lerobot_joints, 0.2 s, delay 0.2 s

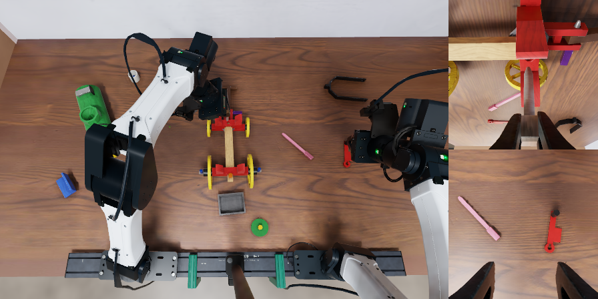R joints -11 67 58 -51 -5 -9, 284 -296 206, 51 -1 -86, -2 -100 0, 40. L joints -19 123 105 -61 26 -114, 401 26 137, 1 -46 -89, 100 2 0, 11. Camera 56 27 794, 34 0 -94, 0 -100 0
{"right_j1.pos": -10.9, "right_j2.pos": 66.9, "right_j3.pos": 58.1, "right_j4.pos": -51.2, "right_j5.pos": -5.1, "right_j6.pos": -9.4, "right_grip.pos": 43, "left_j1.pos": -19.0, "left_j2.pos": 122.8, "left_j3.pos": 104.6, "left_j4.pos": -61.4, "left_j5.pos": 26.1, "left_j6.pos": -113.9, "left_grip.pos": 12}

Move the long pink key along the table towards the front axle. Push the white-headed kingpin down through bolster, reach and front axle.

{"right_j1.pos": -10.9, "right_j2.pos": 66.9, "right_j3.pos": 58.1, "right_j4.pos": -51.2, "right_j5.pos": -5.1, "right_j6.pos": -9.4, "right_grip.pos": 43, "left_j1.pos": -18.5, "left_j2.pos": 123.9, "left_j3.pos": 104.6, "left_j4.pos": -60.8, "left_j5.pos": 26.6, "left_j6.pos": -114.4, "left_grip.pos": 0}
